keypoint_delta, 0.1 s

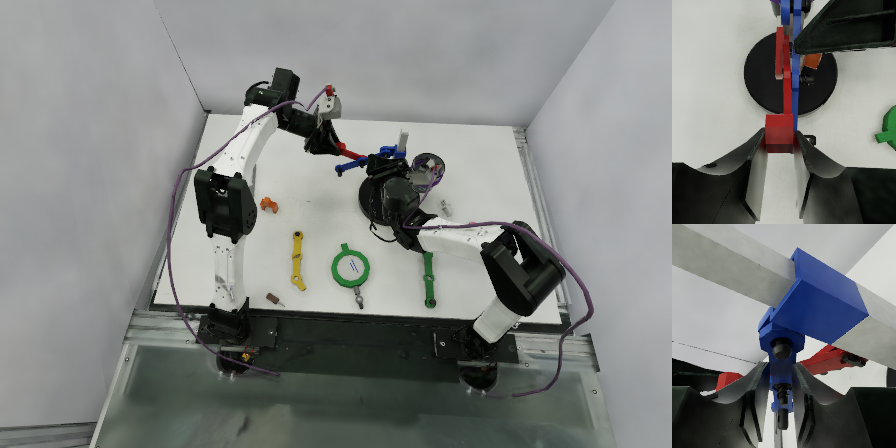R 105 716 569, -1 6 100, 50 86 -4, 20. L 4 696 598, 90 43 -3, -3 1 -100, 20. Camera 930, 0 88 47, 100 0 0

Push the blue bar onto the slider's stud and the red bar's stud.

R501500505510517499491483501 L500500500501500521499500480
